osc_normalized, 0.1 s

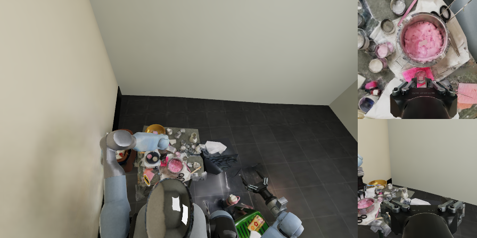R 304 -454 302, 90 35 -25, 37 -93 4, 103. L 483 81 41, 0 0 -100, -93 37 0, 22. Camera -55 -10 1253, 62 -1 -78, 2 -100 3

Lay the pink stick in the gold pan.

[0.000, 0.000, 0.000, 0.000, 0.000, 0.000, -1.00, 0.003, 0.003, 0.003, 0.000, 0.000, 0.000, 0.50]
